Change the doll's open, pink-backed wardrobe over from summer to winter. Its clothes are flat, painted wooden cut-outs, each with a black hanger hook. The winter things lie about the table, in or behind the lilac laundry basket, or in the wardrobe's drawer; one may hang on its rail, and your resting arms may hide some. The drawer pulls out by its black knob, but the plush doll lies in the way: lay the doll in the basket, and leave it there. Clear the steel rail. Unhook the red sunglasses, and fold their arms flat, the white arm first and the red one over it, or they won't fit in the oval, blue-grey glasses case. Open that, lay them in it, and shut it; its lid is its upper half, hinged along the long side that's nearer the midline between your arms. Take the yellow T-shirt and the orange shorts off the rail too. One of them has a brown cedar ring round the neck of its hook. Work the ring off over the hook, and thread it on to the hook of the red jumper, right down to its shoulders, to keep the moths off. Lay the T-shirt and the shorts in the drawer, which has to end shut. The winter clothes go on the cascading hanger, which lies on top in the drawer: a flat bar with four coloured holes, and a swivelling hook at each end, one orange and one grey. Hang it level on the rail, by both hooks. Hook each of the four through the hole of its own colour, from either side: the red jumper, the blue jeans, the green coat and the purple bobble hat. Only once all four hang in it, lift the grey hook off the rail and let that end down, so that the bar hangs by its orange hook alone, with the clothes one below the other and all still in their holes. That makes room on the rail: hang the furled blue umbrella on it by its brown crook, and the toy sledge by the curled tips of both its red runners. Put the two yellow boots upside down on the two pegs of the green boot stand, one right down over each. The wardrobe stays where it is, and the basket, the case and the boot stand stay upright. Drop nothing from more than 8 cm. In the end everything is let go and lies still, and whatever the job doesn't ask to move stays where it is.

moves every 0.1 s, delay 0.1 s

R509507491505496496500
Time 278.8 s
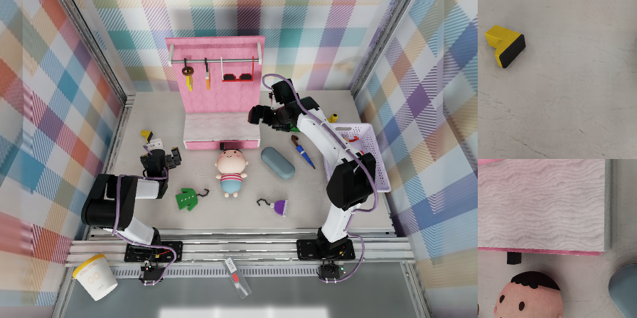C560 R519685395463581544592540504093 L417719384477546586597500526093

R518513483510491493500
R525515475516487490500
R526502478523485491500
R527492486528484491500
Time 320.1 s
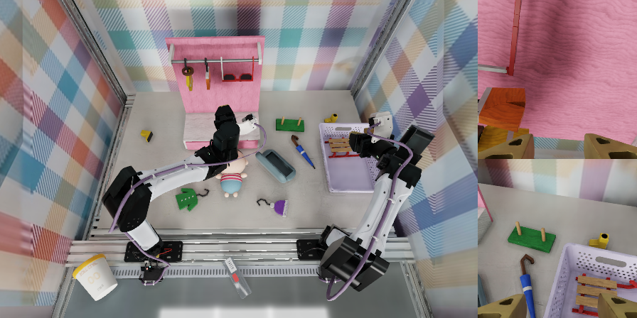C560 R591659366481543588597498523039 L488660394496506600518598495027

R497500499500497503500 L536479513503511518500
R497500499500497503500 L536480514503511518500
R497500499500497503500 L528486516502508514500
R497500499500497503500 L520494517500505511500
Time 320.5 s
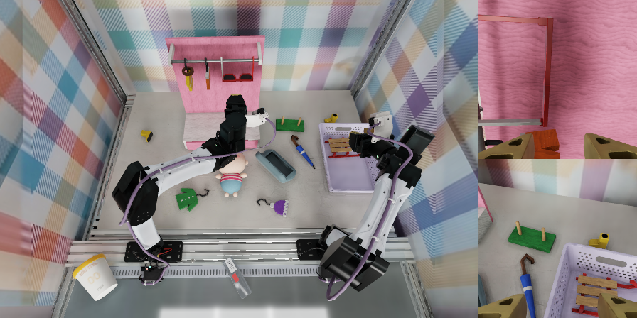C560 R591659366480543588597498523039 L496653398502502600505600498027

R497500499500497503500 L514500518499502508500
R497500499500497502500 L511503517499501506500
R497500500 L507503515499501505500
R498500500 L504502515500500504500
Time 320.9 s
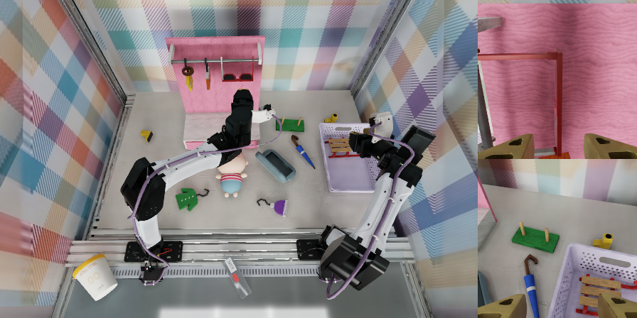C560 R590659366478543588597500524039 L501652402505501600499600499027

L503500514500500503500
L504499514
L504499514
L504500512500501503500
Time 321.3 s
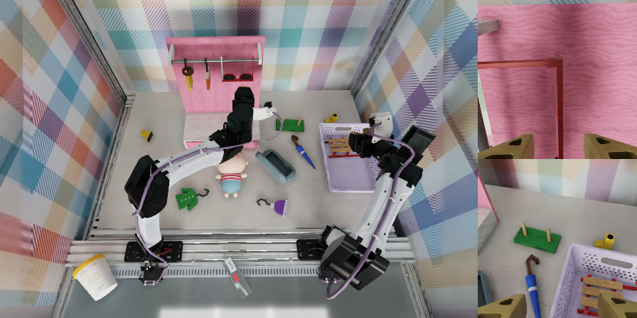C560 R590659366478543588597500525039 L501652404504501600498600499027

L503502510499501503500
L503503507499501503500
L503502506
L503502506
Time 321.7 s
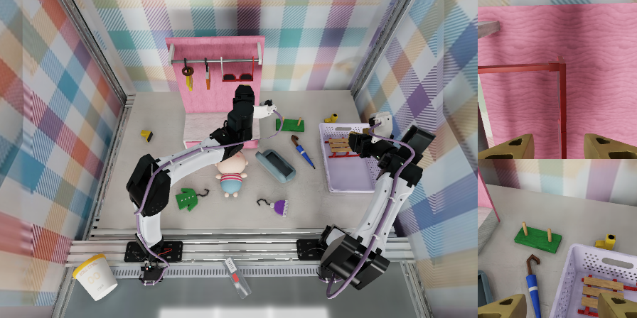C560 R590659366477543587597500526039 L501651405504501600497600499027

L503502506
L503502506
L503502506
L503502506
L502503505
L501502503
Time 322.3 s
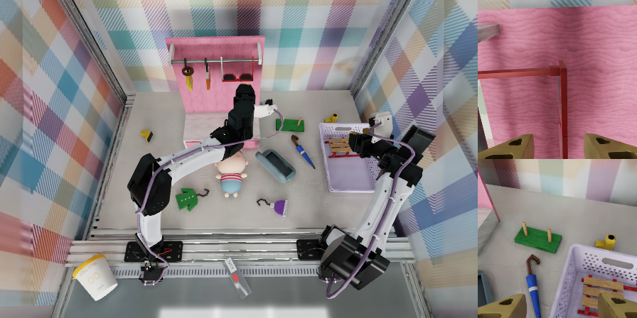C560 R590659366477543587597500526039 L502651406504501600497600499027

L500501502
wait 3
L499500512501498500500
L499500521501497499500
L498500525502496498500
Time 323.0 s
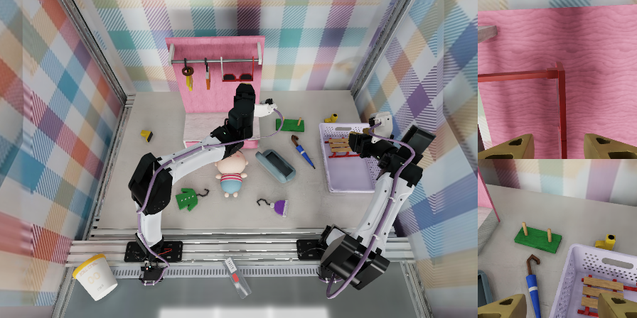C560 R590659366477543587597500526039 L502651408503501600496600499027

L498501521501497498500
L499500516501498498500
L501498508
L501498507501499498500
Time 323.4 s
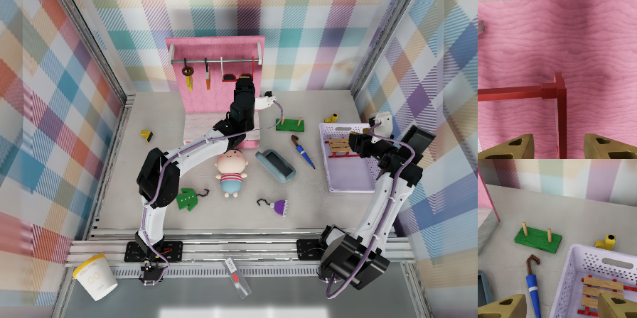C560 R590659366477543587597500526039 L501652416499499600497600501027

L501500507
L501500509501499499500
L500502510501498499500
L499502510
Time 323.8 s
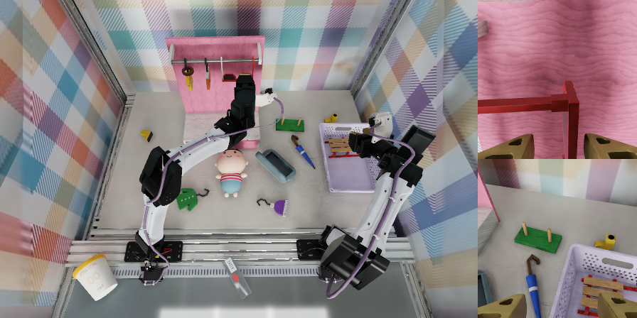C560 R590659366477543587597500526039 L501651418499498600498600501027

L500501510
L499500507
L500499504
hold
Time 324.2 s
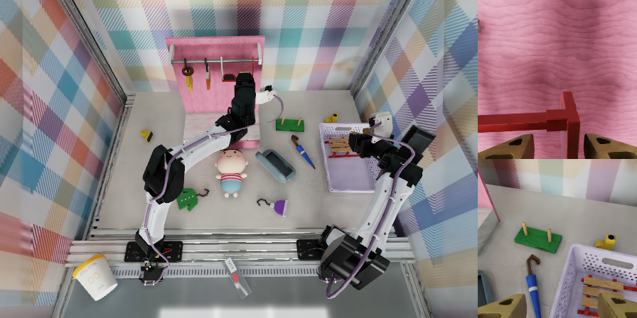C560 R590659366477543587597500526039 L501651420497498600499600502027

L501501501
L501502501
L501502501
L501502501
L501502501
L501502501
L501502501
L501502501
L501502500
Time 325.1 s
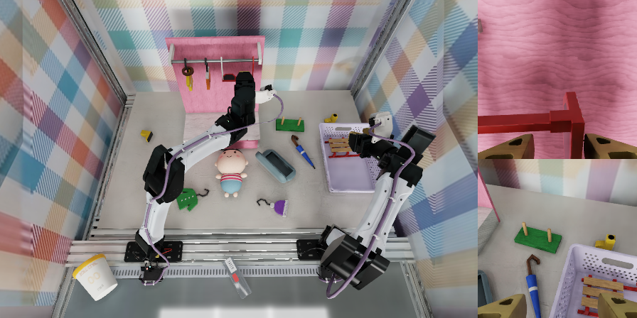C560 R590659366477543587597500526039 L501651421497498600499600502027

hold
hold
hold
L500500500500500499473
L500500500500500499473
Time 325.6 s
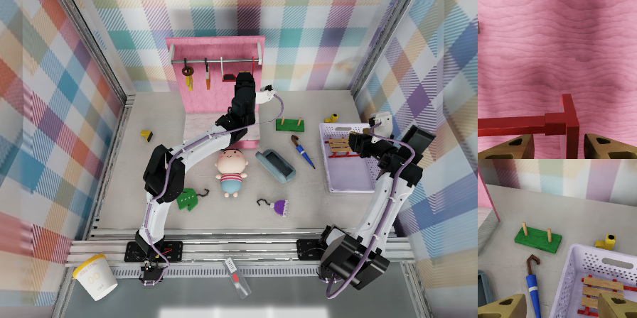C560 R590659366477543587597500526039 L501651421497498600499600502019

L500500500500500499491
hold
hold
hold
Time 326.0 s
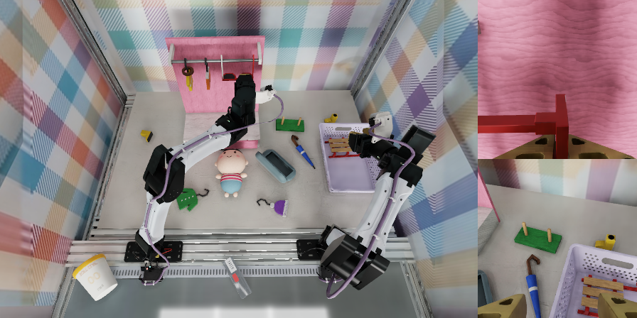C560 R590659366477543587597500526039 L501651421498498600499600502004

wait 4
L501494499501500498498
L501488497502500498498
L501483496503500497498
L502479495504501497498
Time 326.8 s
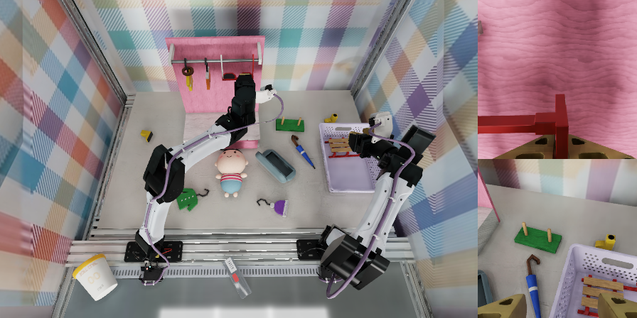C560 R590659366477543587597500526039 L501651421498498600500600502004

L502476494504501497498
L503473493505501496498
L503476493504501497498
L502482493503501498498
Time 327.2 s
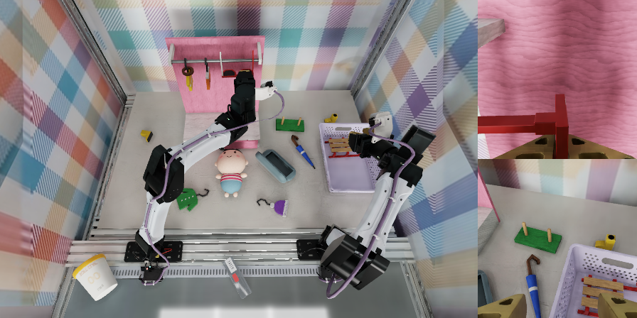C560 R590659366477543587597500526039 L501647421497495600502600505004

L500487494
L500489495
L500489495
L501489494
L501489494
L501489494
L500489495
L501489494
L500489495
L500489495
L500489495
L500489495
L500489495
L500490495
L500490495
L500490495
L500490495
L499490496
L499490496
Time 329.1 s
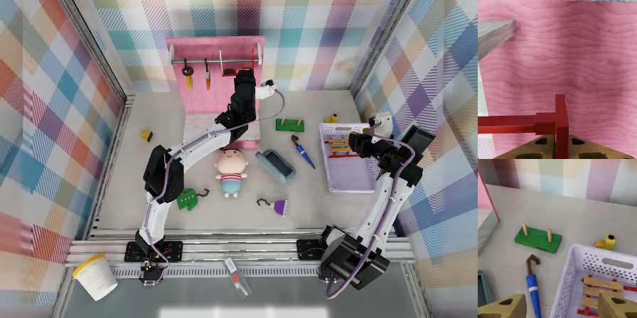C560 R590659366477543587597500526039 L502645421498494600503600506004

L498490497
L497490497
L497490497
L497490497
L497490497
L497490497
L497490497
L497491497
L498494498
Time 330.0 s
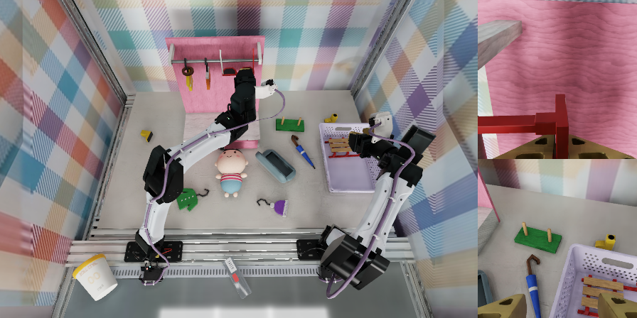C560 R590659366477543587597500526039 L501643420498493600503600507004

hold
L501502498
L501503495
L501503492499501501498
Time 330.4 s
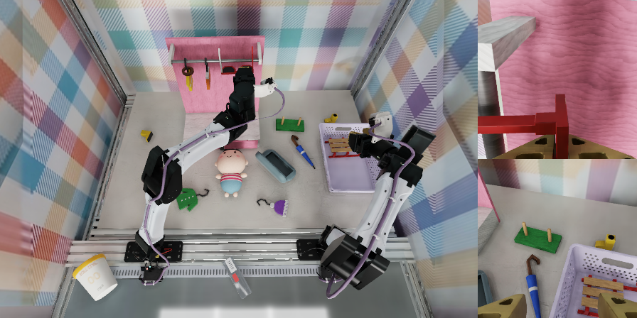C560 R590659366477543587597500526039 L501642419498493600504600507004

L500503492
L499507492
L499512493498501502498
L500517493497501503498
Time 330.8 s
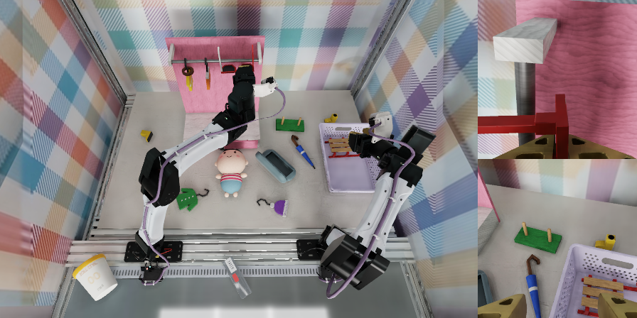C560 R590659366477543587597500526039 L501639416499491600505599509004

L501517494497501503498
L501513493497501503498
L501512492498501502498
L500512491498501502498
